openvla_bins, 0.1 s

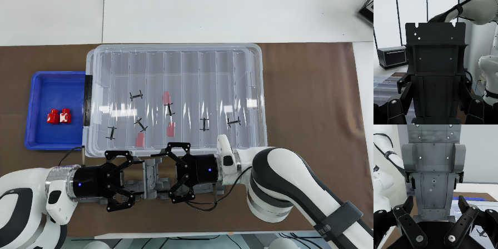R -89 126 519, -100 9 -1, -9 -99 14, 87. L -93 125 487, 100 -9 1, 9 99 -14, 67. Camera 858, 0 -14 -99

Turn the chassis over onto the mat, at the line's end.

129 129 127 127 127 128 139 128 127 128 128 128 128 80
